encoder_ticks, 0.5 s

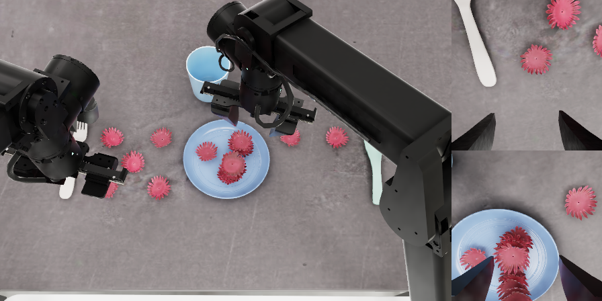R joints 36 123 109 -75 0 53, 337 -54 78, -1 0 -100, -30 -95 1, 55. L joints -23 86 65 -70 0 -7, 229 211 94, -1 0 -100, -25 -97 0, 54. Camera -5 6 730, 42 -2 -91, 0 -100 2
2460,3449,3287,1189,2048,2656,55,1787,3026,2786,1255,2045,1968,54

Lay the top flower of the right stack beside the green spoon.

2487,3468,3310,1182,2046,2688,57,1787,3026,2786,1255,2045,1968,54
